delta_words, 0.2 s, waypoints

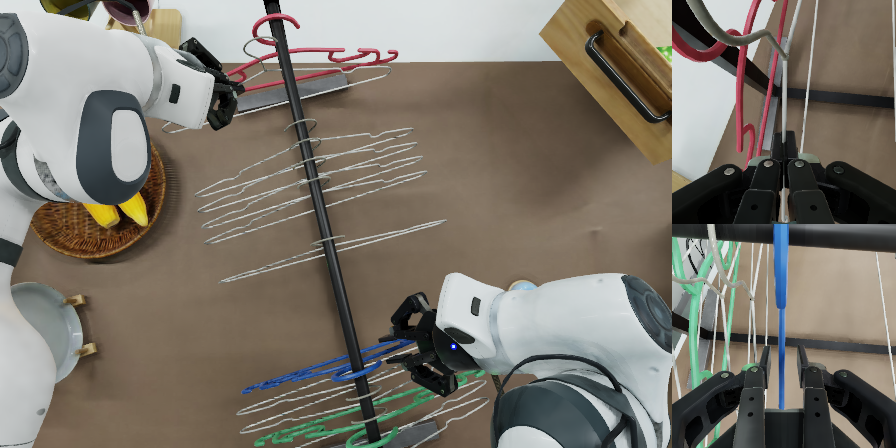R 79 649 -78, -56 81 -18, -31 0 95, 29. L -160 625 314, 35 87 35, 36 22 -91, 3. Camera 874, 0 99 16, 100 0 0

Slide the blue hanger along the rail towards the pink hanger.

R right 2 tipaway 0 close 1 L right 0 tipaway 0 close 3
